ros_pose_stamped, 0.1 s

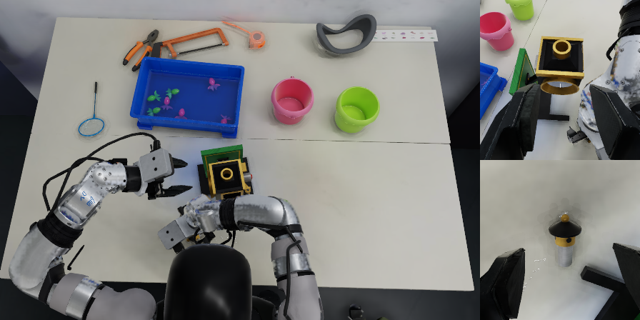R 207 78 63, -11 17 -98, 81 59 1, 76. L 275 76 302, 23 -80 -56, -97 -25 -4, 41. Camera 24 -32 1079, 35 0 -94, 2 -100 1
right_pose: {position: {x: 0.2072, y: 0.0777, z: 0.0634}, orientation: {x: -0.452, y: -0.886, z: -0.048, w: 0.089}}
right_gripper: {position: 0.0759}
left_pose: {position: {x: 0.2745, y: 0.0764, z: 0.3016}, orientation: {x: 0.692, y: -0.546, z: 0.383, w: 0.275}}
left_gripper: {position: 0.0412}

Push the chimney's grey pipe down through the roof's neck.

right_pose: {position: {x: 0.2073, y: 0.0779, z: 0.0634}, orientation: {x: -0.452, y: -0.886, z: -0.048, w: 0.088}}
right_gripper: {position: 0.0743}
left_pose: {position: {x: 0.2745, y: 0.0764, z: 0.3018}, orientation: {x: 0.692, y: -0.547, z: 0.384, w: 0.274}}
left_gripper: {position: 0.0418}
